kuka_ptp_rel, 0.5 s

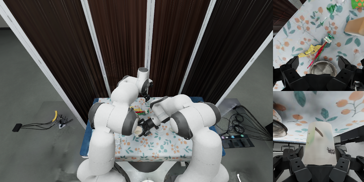R joints 21 24 -2 -134 75 113 -22, 358 72 93, -35 81 -47, -92 -40 -1, 67. L joints -22 23 4 -102 -1 125 -21, 614 35 205, 0 0 -100, -67 -74 0, 85. Camera -100 64 1124, 66 2 -75, 2 -100 -1

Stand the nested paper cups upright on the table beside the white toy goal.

R: PTP_REL {A1 3.30, A2 2.55, A3 3.78, A4 2.55, A5 2.73, A6 2.76, A7 0.71}
L: GRIP(85.0)
